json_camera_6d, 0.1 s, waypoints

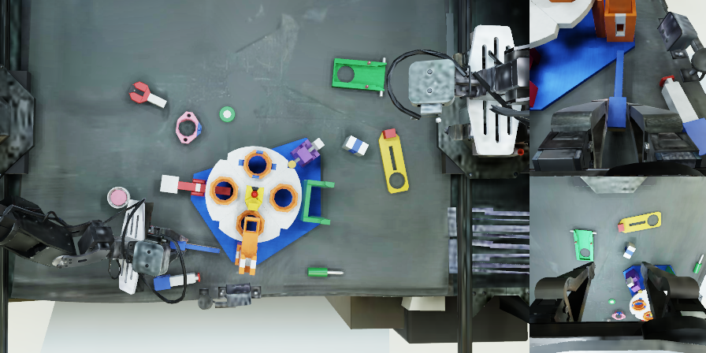R 258 -97 629, -15 3 99, -1 100 -3, 57. L -159 123 815, 69 10 72, -12 99 -3, 15. Camera 852, 6 -3 -100
{"right": {"position": [0.258, -0.097, 0.629], "rotation": [0.989, 0.011, 0.150, -0.007, 1.000, -0.029], "gripper": 0.057}, "left": {"position": [-0.159, 0.123, 0.815], "rotation": [0.717, 0.064, -0.695, -0.116, 0.993, -0.028], "gripper": 0.015}}

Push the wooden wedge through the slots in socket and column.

{"right": {"position": [0.258, -0.097, 0.629], "rotation": [0.990, 0.014, 0.143, -0.009, 0.999, -0.034], "gripper": 0.058}, "left": {"position": [-0.158, 0.125, 0.811], "rotation": [0.708, 0.065, -0.703, -0.123, 0.992, -0.032], "gripper": 0.000}}
